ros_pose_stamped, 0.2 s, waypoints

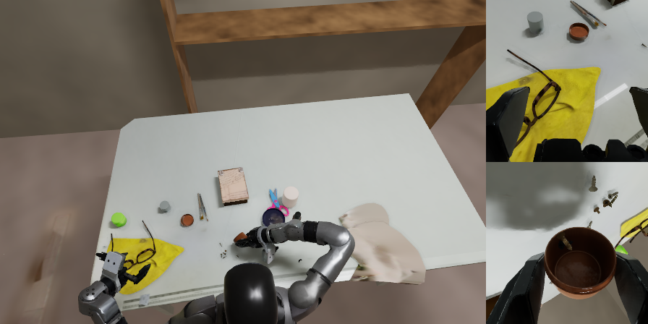R 237 16 48, 15 73 -67, -59 61 53, 49. L 163 344 152, 71 -41 -57, -48 -88 4, 81. Camera -106 13 1050, 56 -2 -83, -7 -100 -2
right_pose: {position: {x: 0.2373, y: 0.0158, z: 0.0475}, orientation: {x: -0.256, y: 0.876, z: 0.360, w: 0.192}}
right_gripper: {position: 0.0485}
left_pose: {position: {x: 0.1627, y: 0.3439, z: 0.1517}, orientation: {x: 0.862, y: -0.210, z: 0.442, w: 0.132}}
left_gripper: {position: 0.0814}

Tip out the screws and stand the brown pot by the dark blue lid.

right_pose: {position: {x: 0.2688, y: 0.0190, z: 0.0466}, orientation: {x: -0.289, y: 0.872, z: 0.344, w: 0.194}}
right_gripper: {position: 0.0375}
left_pose: {position: {x: 0.1627, y: 0.3438, z: 0.1519}, orientation: {x: 0.862, y: -0.211, z: 0.442, w: 0.132}}
